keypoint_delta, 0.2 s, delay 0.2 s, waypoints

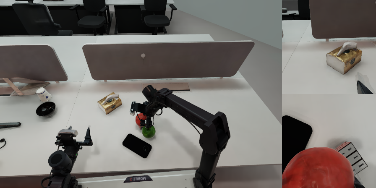R 13 684 423, -40 92 4, 11 0 99, 69. L -305 647 343, 2 5 100, 100 2 -2, 88. Camera 820, 0 74 67, 100 -1 0

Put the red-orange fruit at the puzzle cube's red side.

R454506516507499495488501476 L500500500
